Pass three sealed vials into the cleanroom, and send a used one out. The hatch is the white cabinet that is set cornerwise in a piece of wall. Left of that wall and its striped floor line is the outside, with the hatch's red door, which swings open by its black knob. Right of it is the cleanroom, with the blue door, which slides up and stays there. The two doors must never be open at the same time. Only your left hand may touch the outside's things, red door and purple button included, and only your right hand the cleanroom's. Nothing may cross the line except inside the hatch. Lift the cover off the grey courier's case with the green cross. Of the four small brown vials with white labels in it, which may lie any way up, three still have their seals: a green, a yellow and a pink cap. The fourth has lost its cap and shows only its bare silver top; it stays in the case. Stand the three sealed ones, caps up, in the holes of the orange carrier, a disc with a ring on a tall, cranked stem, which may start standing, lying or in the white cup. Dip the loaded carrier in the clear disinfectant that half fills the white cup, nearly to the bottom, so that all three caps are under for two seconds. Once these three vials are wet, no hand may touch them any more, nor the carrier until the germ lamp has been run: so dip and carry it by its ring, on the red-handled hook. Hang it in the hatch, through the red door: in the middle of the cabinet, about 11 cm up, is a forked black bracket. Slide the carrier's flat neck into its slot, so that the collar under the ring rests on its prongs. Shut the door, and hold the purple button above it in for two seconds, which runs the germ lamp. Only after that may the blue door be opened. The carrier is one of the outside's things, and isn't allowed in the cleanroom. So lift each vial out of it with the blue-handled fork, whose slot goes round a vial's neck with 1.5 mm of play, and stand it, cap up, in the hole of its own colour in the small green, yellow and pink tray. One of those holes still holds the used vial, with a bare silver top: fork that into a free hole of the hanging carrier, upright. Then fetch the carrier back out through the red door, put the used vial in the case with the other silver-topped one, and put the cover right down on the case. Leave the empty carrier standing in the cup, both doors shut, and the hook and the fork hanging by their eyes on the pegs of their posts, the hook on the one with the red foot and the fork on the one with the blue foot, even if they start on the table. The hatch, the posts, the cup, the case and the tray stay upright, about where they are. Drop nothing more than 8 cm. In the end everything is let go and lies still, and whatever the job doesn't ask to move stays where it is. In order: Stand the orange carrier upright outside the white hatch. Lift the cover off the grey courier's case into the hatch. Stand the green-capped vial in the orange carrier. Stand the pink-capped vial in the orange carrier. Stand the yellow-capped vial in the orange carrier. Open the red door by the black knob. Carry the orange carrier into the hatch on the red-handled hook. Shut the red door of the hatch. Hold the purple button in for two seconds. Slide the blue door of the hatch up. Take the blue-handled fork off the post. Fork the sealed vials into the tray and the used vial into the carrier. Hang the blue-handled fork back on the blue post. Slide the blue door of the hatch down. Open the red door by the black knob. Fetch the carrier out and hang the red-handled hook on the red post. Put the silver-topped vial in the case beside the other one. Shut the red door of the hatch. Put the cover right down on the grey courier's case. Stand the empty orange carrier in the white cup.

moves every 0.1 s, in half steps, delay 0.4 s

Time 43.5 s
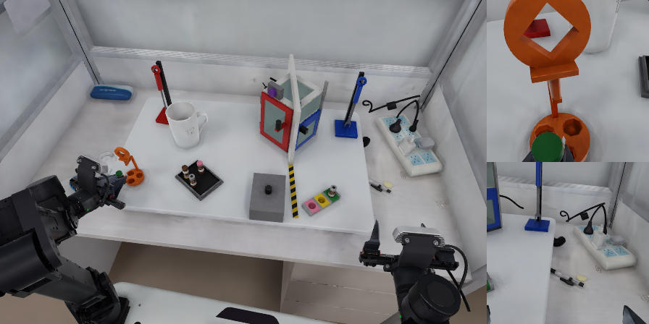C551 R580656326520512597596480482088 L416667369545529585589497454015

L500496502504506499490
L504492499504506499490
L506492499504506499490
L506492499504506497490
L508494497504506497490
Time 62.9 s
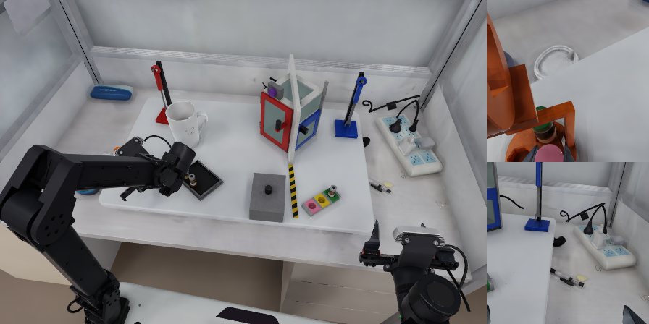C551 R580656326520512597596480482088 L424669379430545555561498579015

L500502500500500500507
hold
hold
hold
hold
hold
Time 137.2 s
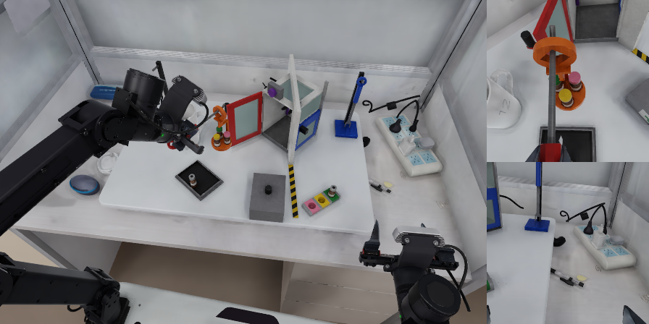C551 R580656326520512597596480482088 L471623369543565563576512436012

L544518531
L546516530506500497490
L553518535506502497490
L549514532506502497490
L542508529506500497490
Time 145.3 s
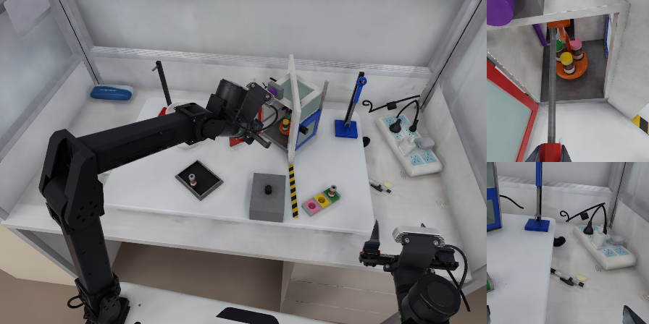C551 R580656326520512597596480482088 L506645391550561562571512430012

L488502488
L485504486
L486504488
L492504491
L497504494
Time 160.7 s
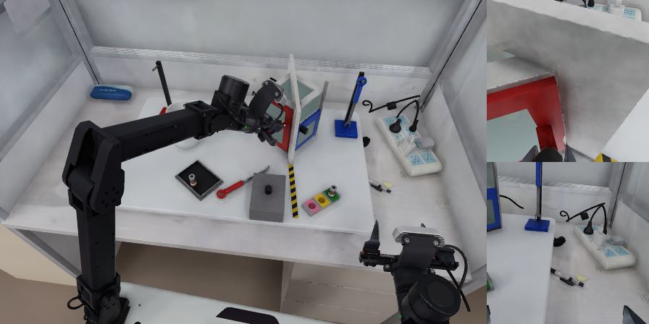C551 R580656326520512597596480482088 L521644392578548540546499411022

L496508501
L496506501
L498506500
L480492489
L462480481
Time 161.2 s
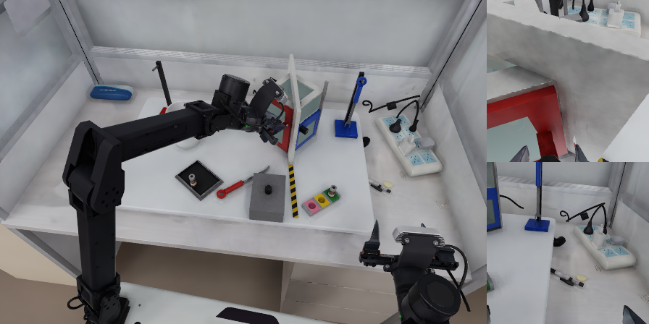C551 R580656326520512597596480482088 L521643393578548541547499412030

L459450487503490495500
L467428500508482488500
L477436520510474486500
L481446540509470484500
L485464539508474486500
L489474530506482489500
L494480521504488491500
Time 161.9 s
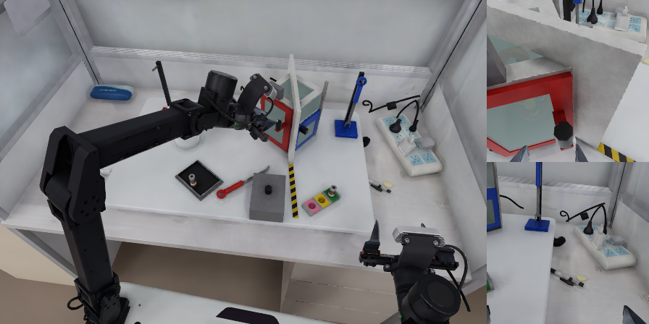C551 R580656326520512597596480482088 L514636391575546547553500415030

L493484518505490493500
L495486517503490495500
L495488517503492495500
L495488517503492495500
L497486515505494495500
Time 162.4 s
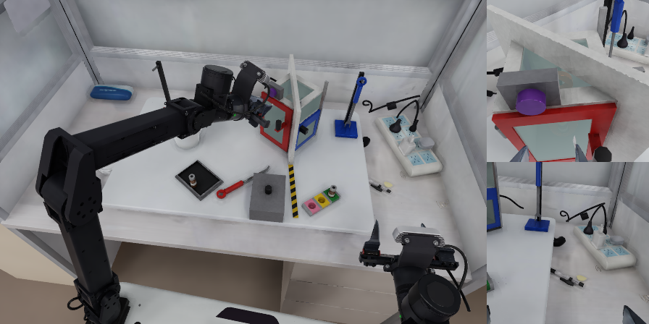C551 R580656326520512597596480482088 L511631398570538561566499425030

L500486510505496495500
L501488506
L501492504
L501494504
L500494502
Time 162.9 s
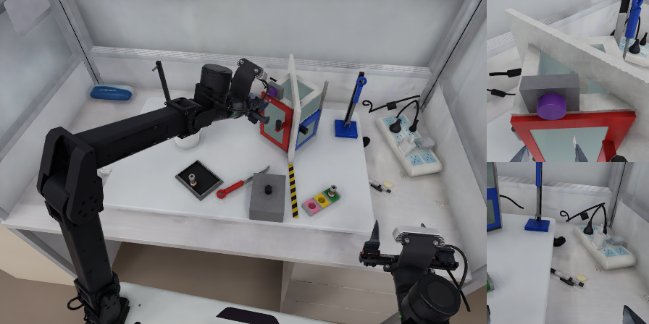C551 R580656326520512597596480482088 L510630401567536565570499429030

L500496502
hold
hold
hold
hold
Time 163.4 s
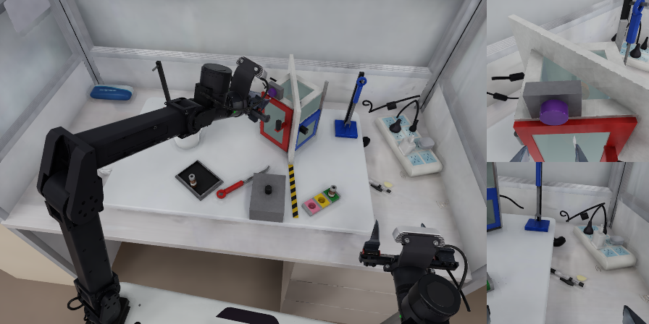C551 R580656326520512597596480482088 L510630402567535566570499429030

L509498506498500500470
L517500513498500500470
L514500510498500500484
L511502506
L511500506
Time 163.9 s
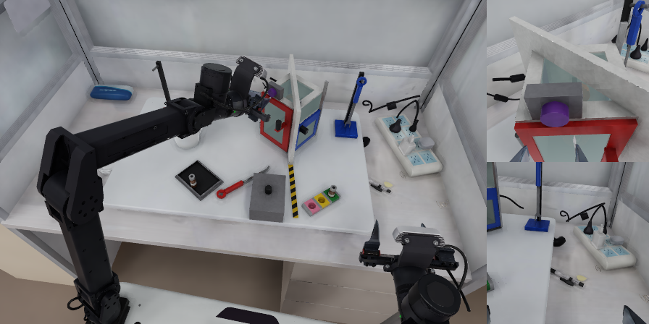C551 R580656326520512597596480482088 L511629402567534566570499429023

L514498508
L509500504
L509500504
L511500506
L511500506
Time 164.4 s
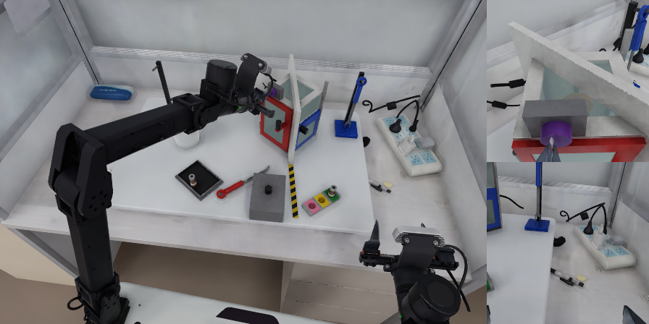C551 R580656326520512597596480482088 L514629405567534566571499429000

L507500503
L506500499
L504500499
L504500499
L506500499
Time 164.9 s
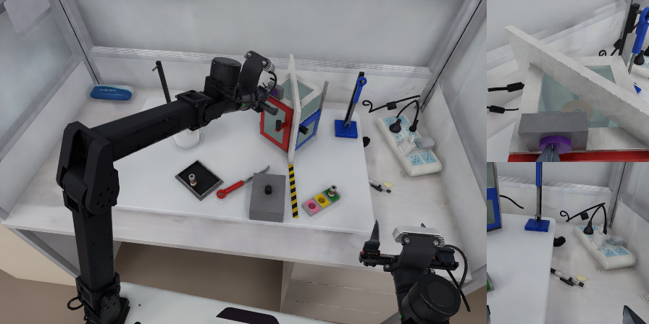C551 R580656326520512597596480482088 L515629407567535566570498429000

L504500499
L504500499
L504500499
R485500527498488500460 L504500499
R471498554498478502460 L504500499
R464486559505474503460 L504500499
R464472561511472502473 L504498499
R464470568511470502486 L504500499
R464474561509472502500 L504500499
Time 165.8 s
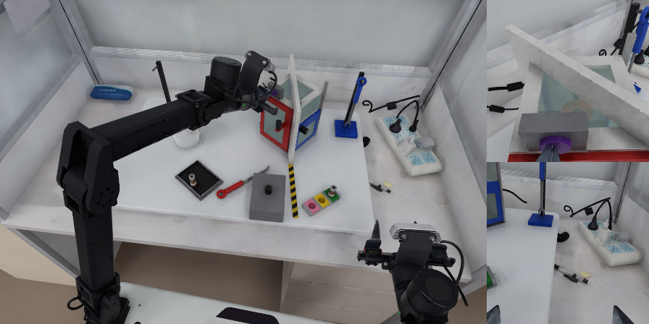C551 R579658329516516597597480487065 L515629407567535566571498429000

R463476562508472501500 L504500499
R461482564506470501500 L504498499
R464484559504472501500 L504498499
R462484558504472501500 L504500499
R461488562502470502500 L504500499
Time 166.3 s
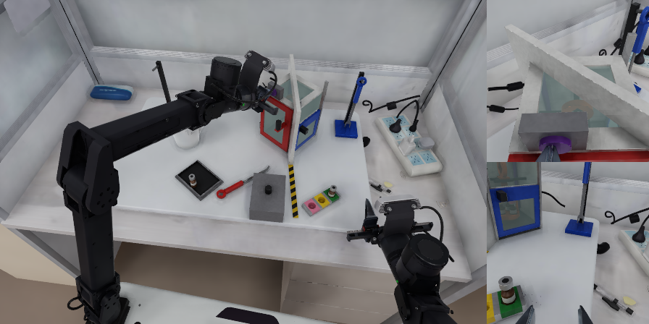C551 R571658344495518598598483508029 L515629407567535566571498429000

R463492556500472502500 L504498499
R461492556500472502500 L504500499
R460494560500470502500 L504500499
R463494556500472502500 L504498499
R463496554498470502500 L504500499
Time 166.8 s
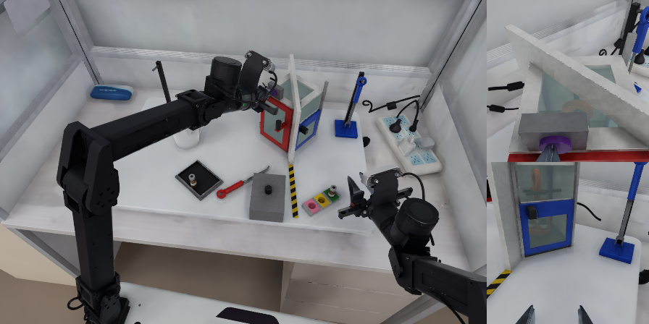C551 R563656361472517594594485531029 L515629407567535566571498429000

R459498556496470503500 L504498499
R461500552496472503500 L504500499
R461500552496470503500 L504500499
R461500556496470503500 L504498499
R464502549496472501500 L504500499
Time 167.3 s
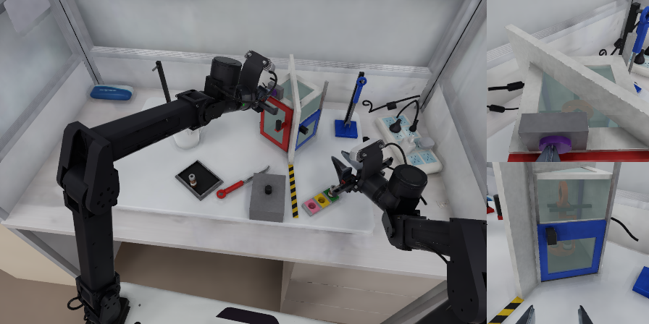C551 R556654375453516587586487549029 L515629407567535566571498429000

R476502525496482501500 L504500499
R489502504498492500500 L504500499
R493502497 L504498499
R495500497 L504498499
R497500496 L504500499
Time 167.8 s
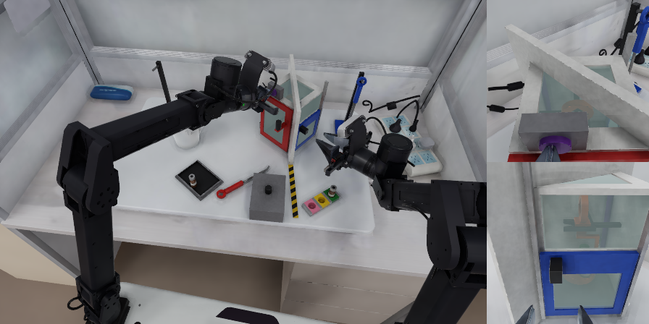C551 R548654389437517575575489565029 L515629407567535566571498429000

R497498496 L504500499
R497498496 L484500481
L465502462
L460504446498508502500
L466498447500514502500
L481500463500512502500
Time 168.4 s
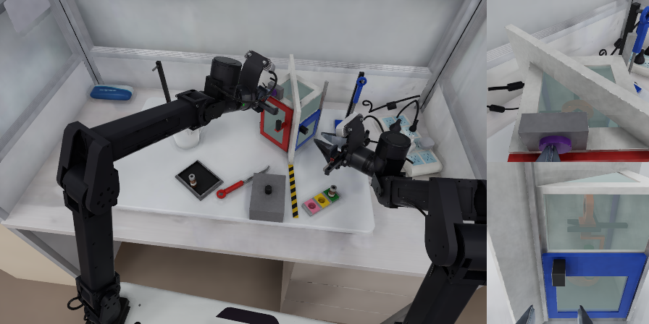C551 R547655389435517574573490567029 L515630406567535566571498429000

L500510469499518506500
L511518470496524509500
L512524467494526511500
L508516478495516507500
L507514482497514507500
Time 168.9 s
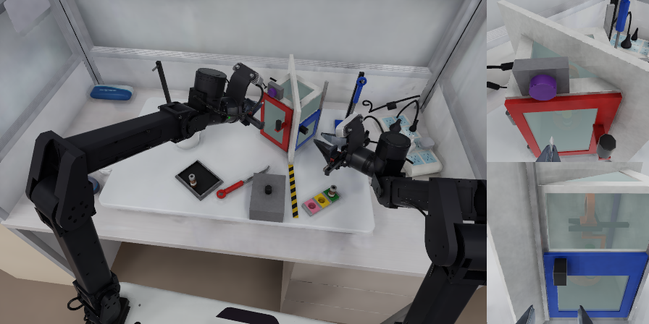C551 R547655389435517574573490567029 L508632397570538561567498426000

L507512482497514507500
L509514482495516507500
L507514482495514505500
L507512482497514505500
L507512484497512505500
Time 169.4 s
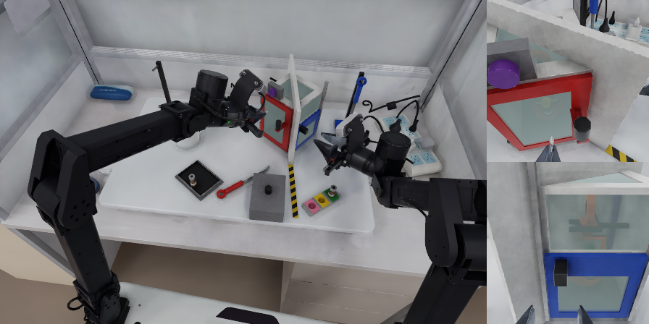C551 R547654389435517574573490567029 L510635392575544550556499417000

L507510484497512505500
L504506487497510505500
L502502489498506502500
L501502492
L501502494
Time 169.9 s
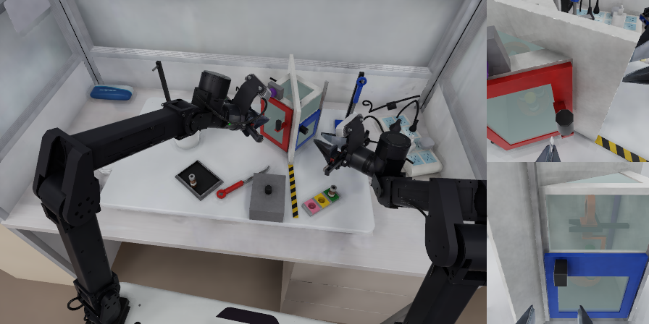C551 R547654389435517574573490567029 L512638389577547543549498413000

L499500494
L499500494
L499502494
L499502496
hold
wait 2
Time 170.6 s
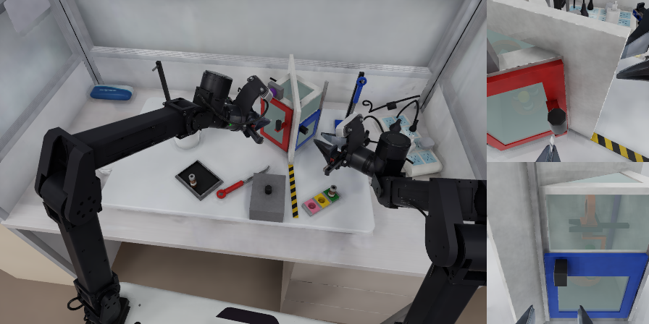C551 R547655389435517574573490567029 L512638388578548540547498412000

hold
R486504515
R476508527
R479510528
R487510527
R489506526
R488506523496502501500
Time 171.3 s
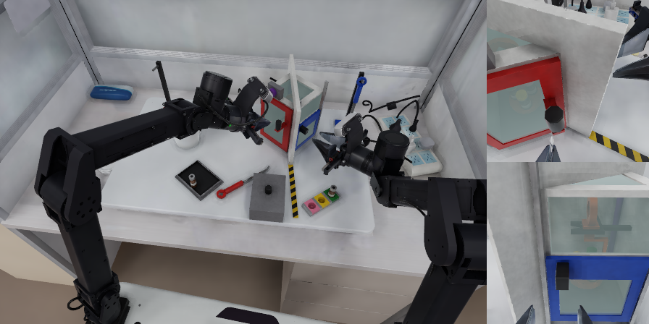C551 R544655391434517573572489568029 L512639388578548540547498412000

R491506518
R495506515
R495510515
R493508518
R493508518
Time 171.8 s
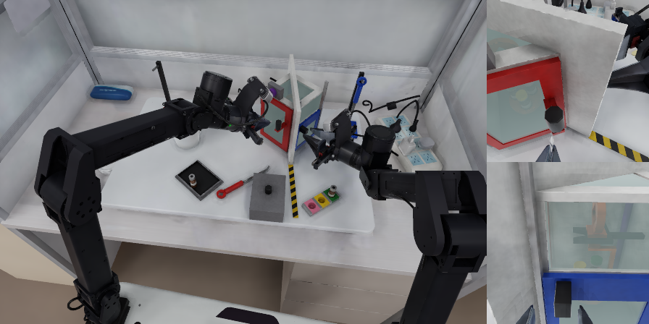C551 R540655395433517573572489569029 L512639388578548540547498412000

R496506513
R501506508
R503504506
R503504506
R503502504
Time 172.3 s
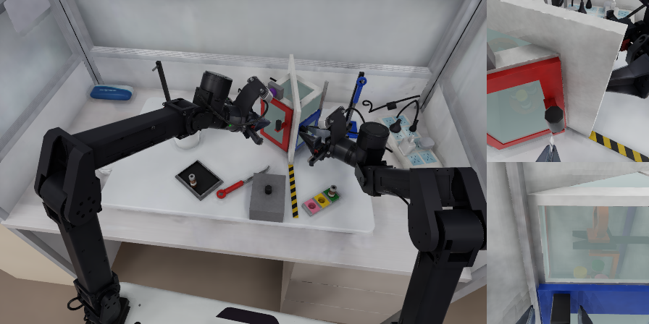C551 R538656397433518572572490569029 L512639388578548540547498412000

hold
hold
R500500502500502500471
R500500502500502500471
R500500500502500500486
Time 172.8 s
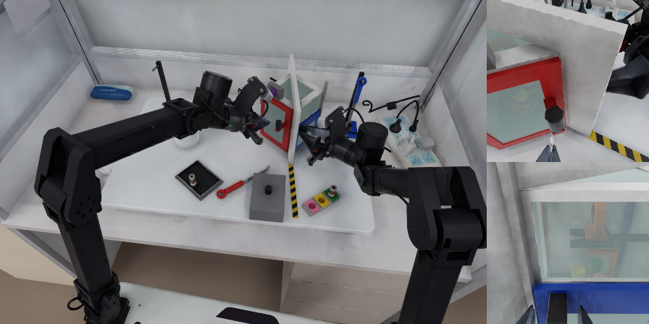C551 R538657398434518573573490568029 L512639388578548540547498412000

R498500500502500500489
R500500500502500500489
R500500500502500500489
hold
hold
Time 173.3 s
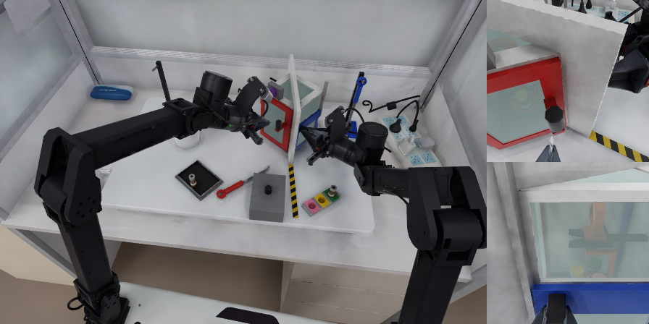C551 R538657398434518573573490568012 L512639388578548540547498412000

hold
hold
R500474500
R500446500
R500426500
R500412498
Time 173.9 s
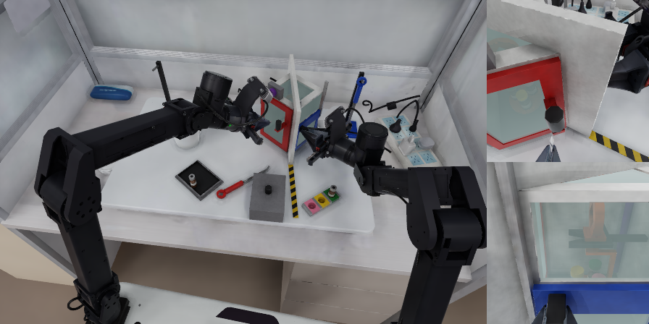C551 R538657398434518573573490568012 L512639388578548540547498412000

R500416498
R500418500
R500434500
R500446500
R500454500
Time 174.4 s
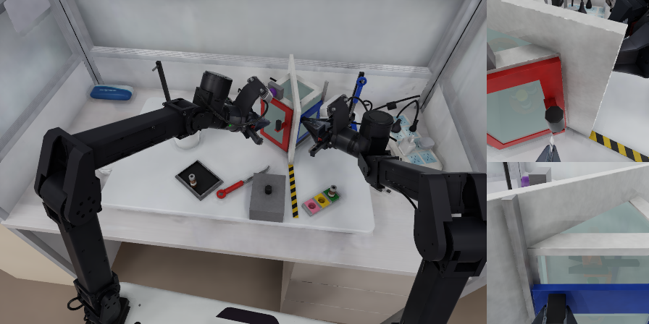C551 R539647398435519573573490568012 L512639388578548540547498412000

R500454500
R500462500
R500472500
R500476500
R500478500
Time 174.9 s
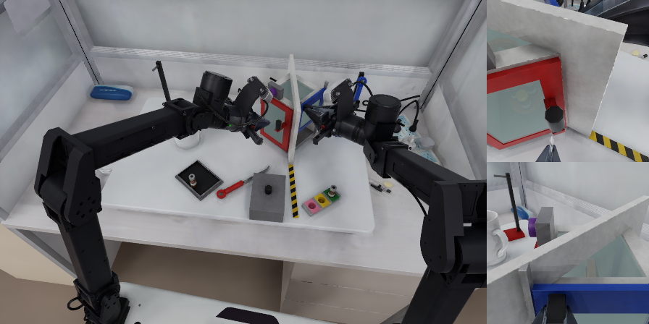C551 R539637398434520573573490568012 L512639388578548540547498412000

R500478500
R500478500
R500478500
R500478500
R500470500
R500464500
R500466500
R500472500
R500476500
R500476500
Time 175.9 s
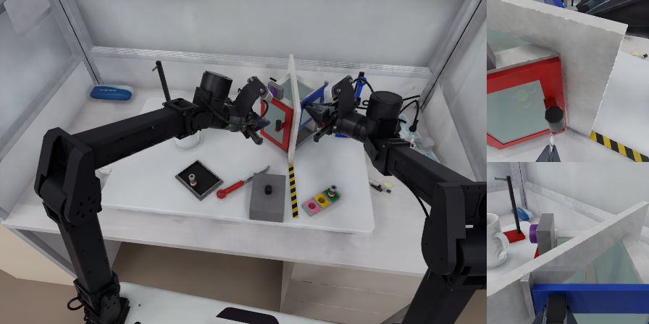C551 R539635398434520573573490568012 L512639388578548540547498412000

R500476500
R500476500
R500476500
R500476500
R500476500503502504517
R500476500503502504517
R500476498504500501513
R499492496
hold
R500504498
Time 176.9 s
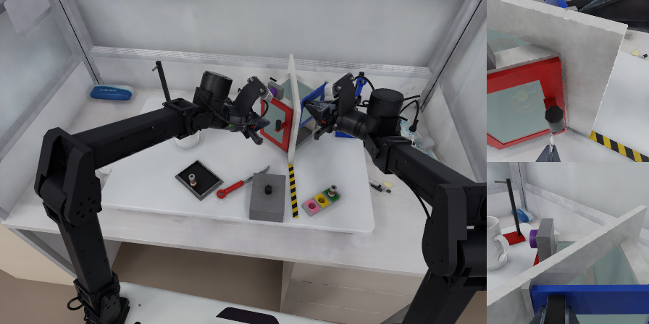C551 R538632399435518574573490567026 L512639388578548540547498412000

R500504498
hold
hold
R522498478
R543494458501500496500
R535492467
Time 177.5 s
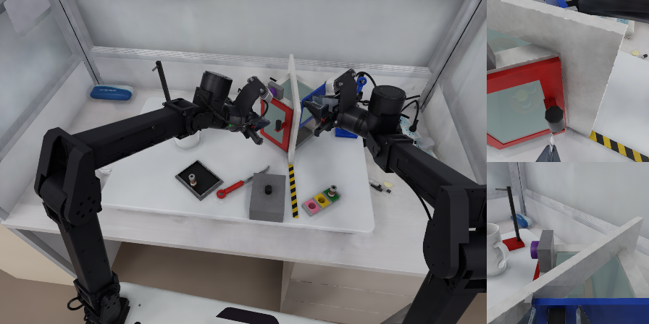C551 R538631398435518574573490567027 L512639388578548540547498412000

R521502490509502482500
R514516499513500469500
R521518506516502463500
R523510512519504460500
R523510514521504458500
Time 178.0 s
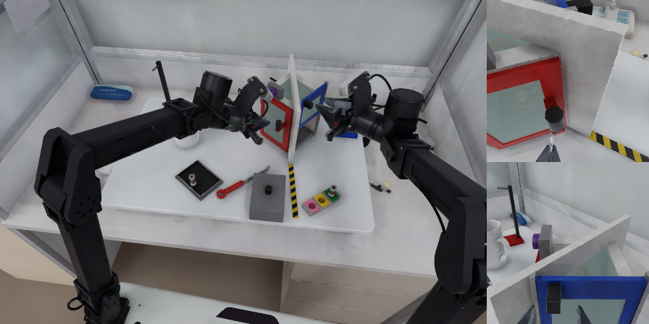C551 R545629393436518574573485567027 L512639388578548540547498412000

R521512514519504458500
R521512514519504458500
R521512514519502458500
R519514515516500456500
R519516517514500457500
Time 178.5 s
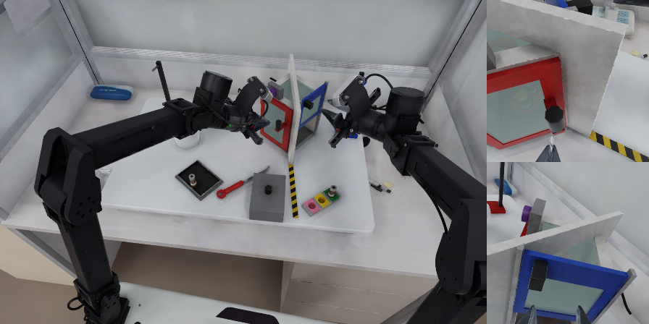C551 R550631395442526577565458563027 L512639388578548540547498412000

R521520516512500457500
R519522515512500455500
R519518515512498455500
R519518515510496455500
R519520515508496456500
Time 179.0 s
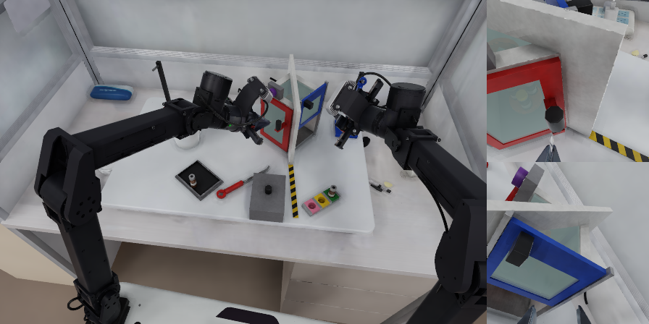C551 R555631399452532582547430555027 L512639388578548540547498412000

R519520513508496456500
R519520513508494456500
R519518513508494454500
R519518515506492454500
R519518513504492455500
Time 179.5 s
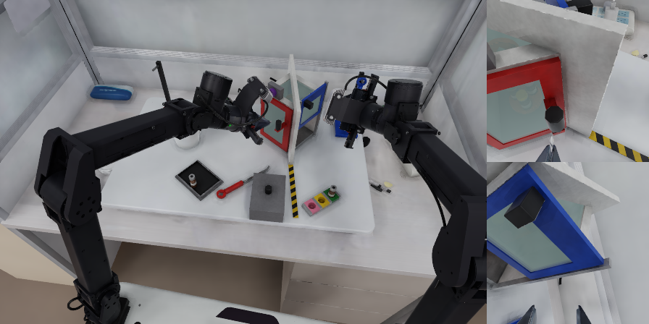C551 R560632402461539584518414548027 L512639388578548540547498412000

R519520513502490455500
R519520513502490455500
R518520511502490455500
R518520511502490455500
R518518511500488455500
